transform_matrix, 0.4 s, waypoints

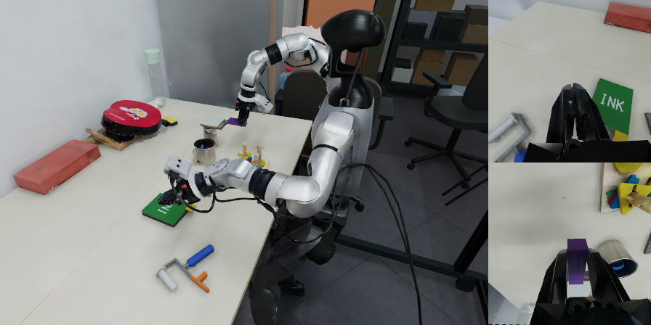R 329 -129 121, 17 -1 -99, 0 100 -1, 20. L 359 340 131, 84 29 -45, 33 -95 -1, 2. Camera -16 792 627, 28 -77 -57, -94 -35 0
right matrix: -0.985 -0.005 0.170 0.329 -0.006 1.000 -0.006 -0.129 -0.170 -0.007 -0.985 0.121; gripper: 0.020
left matrix: 0.432 0.327 0.841 0.359 0.143 -0.945 0.294 0.340 0.891 -0.006 -0.455 0.131; gripper: 0.002

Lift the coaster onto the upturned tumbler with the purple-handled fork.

right matrix: -0.983 -0.014 0.181 0.341 -0.017 1.000 -0.016 -0.130 -0.181 -0.019 -0.983 0.113; gripper: 0.000
left matrix: 0.433 0.327 0.840 0.359 0.143 -0.945 0.294 0.340 0.890 -0.007 -0.456 0.131
